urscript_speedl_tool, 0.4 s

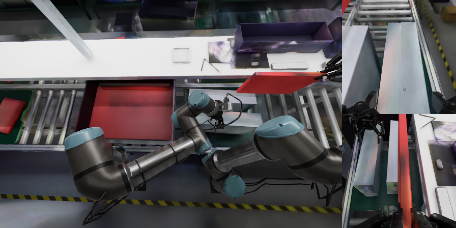R 598 535 325, -43 89 12, 7 -10 99, 14. L 262 762 209, 59 81 -4, -7 0 -100, 88. Camera 1039, -5 95 29, 100 5 0

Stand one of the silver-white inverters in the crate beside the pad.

speedl(in_tool([0.000, 0.000, 0.000, 0.00, 0.00, 0.00]), a=5) # right
rq_move(255) # right
speedl(in_tool([0.001, 0.000, 0.025, 0.00, 0.00, 0.00]), a=5) # left
rq_move(0) # left
